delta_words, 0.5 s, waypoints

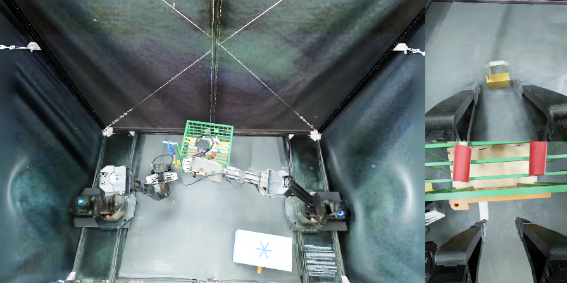R -27 1034 361, 7 96 29, 99 -3 -16, 34. L -246 1223 442, -14 49 86, 99 1 15, 44. Camera 1234, 2 90 44, 100 -2 0

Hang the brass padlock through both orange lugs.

R right 74 up 31 near 25 tipaway 0 close 1 L right 1 up 1 away 2 tipaway 0
